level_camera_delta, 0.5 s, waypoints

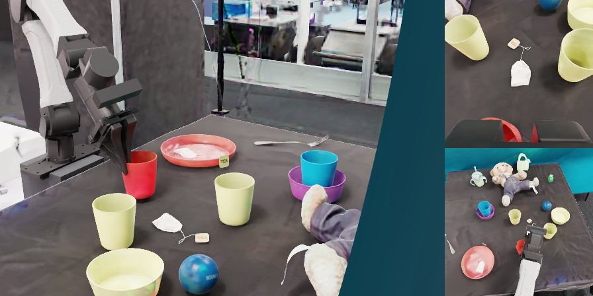R -194 492 1135, 50 73 -47, -77 12 -63, 5. Camera 568, 0 37 93, 100 0 0

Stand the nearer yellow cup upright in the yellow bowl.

R501501501501499499523
